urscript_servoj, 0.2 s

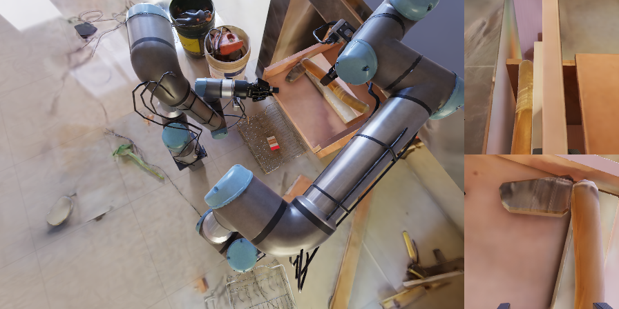R joints 109 -72 53 -82 -83 96, 562 90 754, 13 17 -98, 96 22 17, 63. L joints 73 -82 152 -250 -107 -90, 440 192 620, 82 -57 1, 1 0 -100, 19. Camera 44 -105 1309, 15 22 -96, 85 -52 1
servoj([1.8973, -1.2617, 0.9321, -1.4271, -1.4471, 1.6731]) # right
rq_move(73) # right
servoj([1.2715, -1.4344, 2.6598, -4.3718, -1.8728, -1.5685]) # left
rq_move(201) # left

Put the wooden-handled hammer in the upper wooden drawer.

servoj([1.8941, -1.3094, 0.9732, -1.4157, -1.4465, 1.6689]) # right
rq_move(255) # left
